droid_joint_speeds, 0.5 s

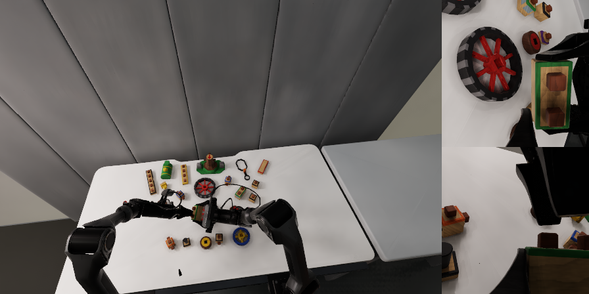R joints 30 119 -46 -44 -53 -4, 321 43 112, 34 88 -33, 93 -25 28, 63. L joints -7 104 -53 -74 55 68, 316 83 136, 8 -82 -57, -38 -55 74, 49. Camera -75 -47 1007, 65 -4 -76, -9 -100 -3

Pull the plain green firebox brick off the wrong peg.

[0.00, 0.00, 0.00, 0.00, 0.00, 0.00, 0.77, -0.04, 0.03, 0.00, -0.04, -0.03, 0.03, 0.50]
